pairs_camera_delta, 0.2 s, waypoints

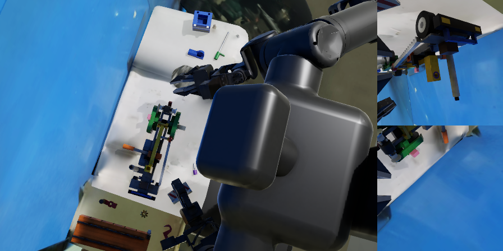R -36 -123 1034, -88 12 46, -30 -90 -33, 23. L -37 190 1062, -46 -84 29, 9 -38 -92, 22. Camera 1150, 0 -19 -98

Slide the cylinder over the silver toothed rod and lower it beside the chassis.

R: position x=+36 y=-35 z=+28 rotation rx=-7.4 ry=+5.9 rz=+8.0 grip=+1 | L: position x=+16 y=+13 z=-25 rotation rx=-9.4 ry=-11.8 rz=-3.2 grip=+2
